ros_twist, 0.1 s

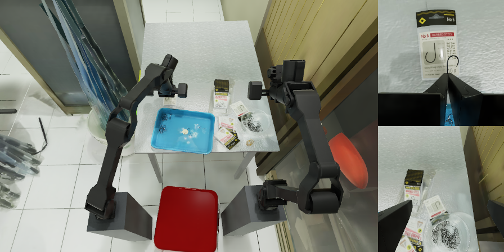R 352 -316 281, 75 -3 -66, -3 -100 0, 86. L 495 63 73, 30 -11 -95, -15 -99 7, 0. Camera -161 8 912, 50 -3 -87, -5 -100 1

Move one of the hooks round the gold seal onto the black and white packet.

right_twist: {linear: {x: 0.000, y: 0.000, z: 0.000}, angular: {x: 0.00, y: 0.00, z: 0.00}}
right_gripper: {position: 0.086}
left_twist: {linear: {x: 0.123, y: 0.047, z: -0.079}, angular: {x: -0.24, y: -0.19, z: 0.39}}
left_gripper: {position: 0.000}
